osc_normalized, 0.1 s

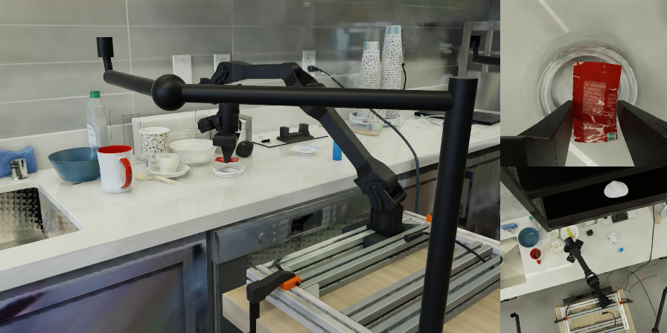R 459 122 51, 9 -2 -100, 74 -67 8, 32. Camera -594 855 397, 76 -59 -28, -61 -79 0

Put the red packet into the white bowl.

[-0.002, 0.004, 0.036, 0.008, -0.023, -0.001, 0.37]
